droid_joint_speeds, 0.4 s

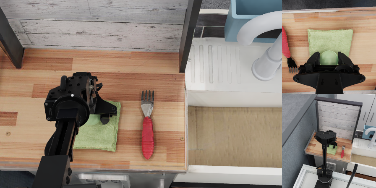R joints 8 12 31 1 43 6, 284 41 180, 2 1 -100, -3 100 1, 40. Camera 82 -69 904, 33 3 -94, 9 -100 0

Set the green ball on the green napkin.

[0.01, 0.06, 0.01, 0.00, -0.07, 0.01, 0.45]
